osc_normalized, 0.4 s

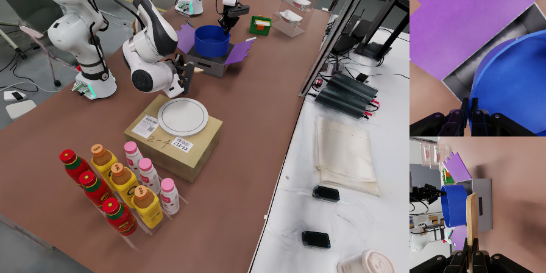R 431 -411 232, -8 88 -47, 3 -47 -88, 7. L 450 70 176, 0 0 -100, -57 -82 0, 5. Camera 846 -1122 841, -22 55 -80, 90 44 6

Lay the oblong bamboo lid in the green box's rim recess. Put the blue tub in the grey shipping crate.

[0.000, 0.000, 0.000, 0.000, 0.000, 0.000, 0.99, 0.004, 0.006, -0.171, 0.000, 0.000, 0.000, 1.00]
